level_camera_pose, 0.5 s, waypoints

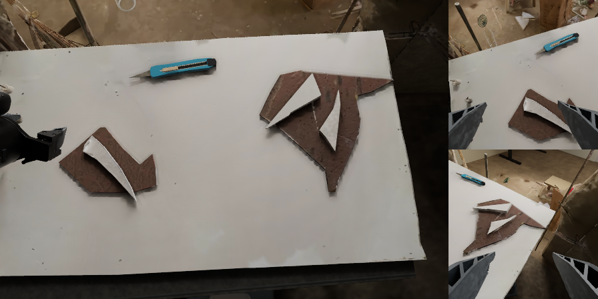R 379 639 140, -38 63 68, 82 -12 56, 62. L -302 644 200, 13 85 51, 97 1 -26, 78. Camera 850, -1 97 25, 100 1 0
R595660285462563568582488556062 L424661300513585551597501474078

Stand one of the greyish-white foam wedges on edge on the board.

R577670302453579540533474591062
